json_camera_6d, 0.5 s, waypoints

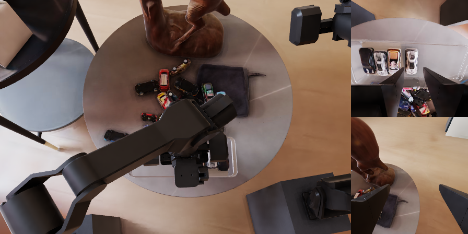R 284 -205 570, -15 -49 86, 98 -17 7, 86. L 18 93 697, 0 35 94, -100 6 -2, 33. Camera 748, 0 -35 -94
{"right": {"position": [0.284, -0.205, 0.570], "rotation": [-0.114, -0.852, -0.511, 0.982, -0.175, 0.073], "gripper": 0.086}, "left": {"position": [0.018, 0.093, 0.697], "rotation": [0.060, 0.936, -0.346, -0.998, 0.055, -0.023], "gripper": 0.033}}

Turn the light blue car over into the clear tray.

{"right": {"position": [0.285, -0.205, 0.570], "rotation": [-0.113, -0.852, -0.511, 0.982, -0.174, 0.073], "gripper": 0.086}, "left": {"position": [-0.102, 0.038, 0.700], "rotation": [0.814, 0.528, -0.242, -0.578, 0.692, -0.432], "gripper": 0.043}}
